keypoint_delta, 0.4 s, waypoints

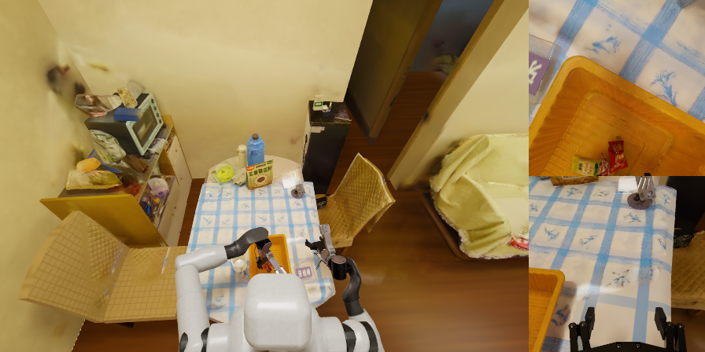R 274 1088 541, -18 59 78, 98 2 21, 71. L 19 1179 453, 8 100 -3, -80 5 -60, 50. Camera 1254, 1 74 68, 100 -1 0

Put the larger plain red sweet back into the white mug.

R500500500500500500500500500 L526506490472497510487504504
